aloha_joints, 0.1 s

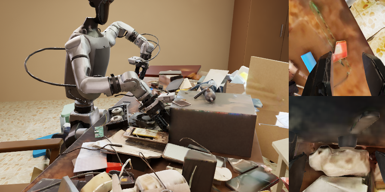R joints -37 -37 15 2 70 58 -40, 364 -192 25, 65 -7 -76, 1 -99 10, 78. L joints -43 109 -67 -2 -16 -44 -62, 132 259 66, -22 -32 -92, -84 54 2, 35. Camera 480 -1065 443, -22 92 -33, 97 23 0
[-0.751, 1.910, -1.171, -0.035, -0.272, -0.775, -1.082, 0.43, -0.638, -0.653, 0.265, 0.029, 1.216, 1.011, -0.701, 0.98]

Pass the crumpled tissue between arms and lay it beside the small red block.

[-0.759, 1.911, -1.164, -0.035, -0.279, -0.784, -1.091, 0.44, -0.641, -0.650, 0.284, 0.050, 1.199, 1.005, -0.677, 1.00]
